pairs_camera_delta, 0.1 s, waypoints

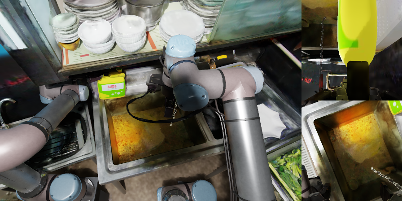R 71 25 712, -2 54 84, 14 -83 54, 88. L -233 -151 908, 92 -3 38, -25 -80 54, 30. Camera 1087, 3 -55 -83

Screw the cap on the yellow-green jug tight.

R: position x=+0 y=+0 z=+0 rotation rx=-0.1 ry=+0.3 rz=+0.2 | L: position x=-1 y=+1 z=+4 rotation rx=-0.1 ry=+0.2 rz=-0.1 grip=-30
